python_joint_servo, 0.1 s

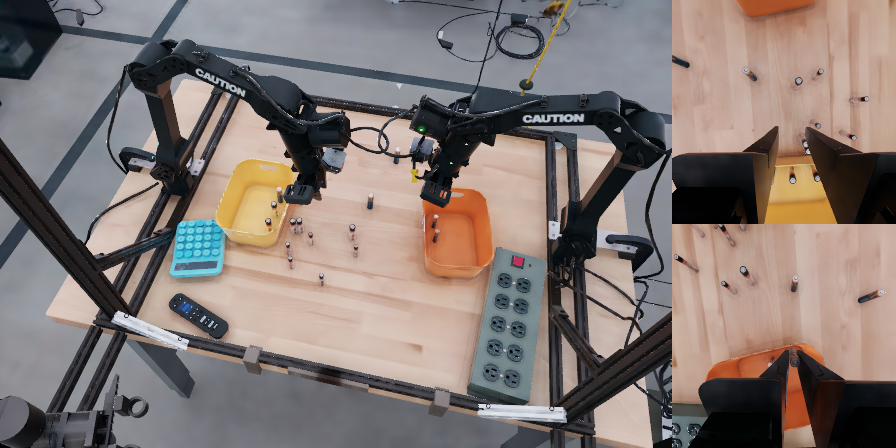R joints -6 89 71 -56 0 1, 31 -130 138, 2 27 -96, 99 -11 -1, 9. L joints -4 97 77 -55 -1 0, -23 96 131, -1 -27 -96, -100 7 -1, 30. Camera -666 -84 993, 54 12 -83, 22 -98 0
right.servo_j([-0.101, 1.559, 1.239, -0.984, -0.003, 0.020])
right.gripper.move(0.009)
left.servo_j([-0.062, 1.685, 1.341, -0.956, -0.009, 0.005])
left.gripper.move(0.030)

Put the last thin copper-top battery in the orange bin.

right.servo_j([0.116, 1.454, 1.085, -0.938, 0.044, 0.189])
right.gripper.move(0.000)
left.servo_j([-0.096, 1.874, 1.481, -0.905, -0.011, -0.001])
